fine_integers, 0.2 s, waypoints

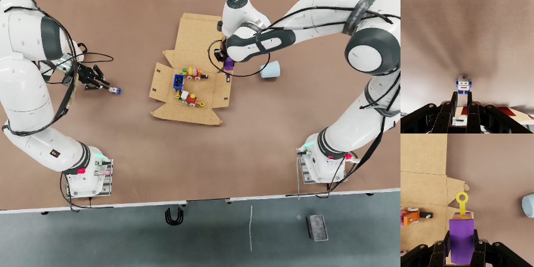R 395 -137 135, -2 -1 -100, -8 -100 2, 38. L 369 453 50, -20 -70 -69, 96 -27 0, 20. Camera -255 16 1139, 31 0 -95, -6 -100 -1
39526,-13737,13459,31232,-1312,-245,3793,36881,45298,4953,20101,15151,-8620,1961

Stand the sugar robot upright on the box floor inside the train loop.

38707,-9227,11980,31394,-1986,-201,39,36864,45294,4924,20107,15149,-8625,1924
